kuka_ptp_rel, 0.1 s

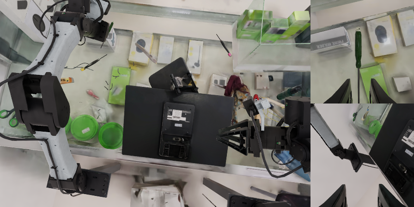R joints 13 73 56 -50 -66 -3, 209 -104 230, -6 92 -38, 48 -31 -82, 35. L joints 4 128 104 -40 7 13, 539 328 71, 44 -10 -89, -19 -98 1, 22. Camera 138 66 835, 20 3 -98, 16 -99 0

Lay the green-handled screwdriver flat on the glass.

R: GRIP(34.9)
L: PTP_REL {A1 0.01, A2 -1.96, A3 -0.75, A4 -1.77, A5 0.10, A6 0.24}
L: GRIP(21.5)
